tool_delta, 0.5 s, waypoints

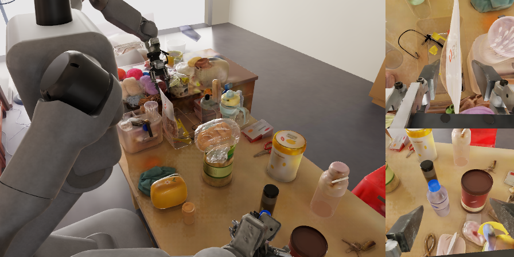R 179 590 367, 50 60 63, 78 0 -62, 88. L -144 641 1174, 26 82 -51, -92 4 -40, 43. Camera 760, 0 59 80, 100 0 0

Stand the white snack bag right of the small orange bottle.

L504503545500501499457
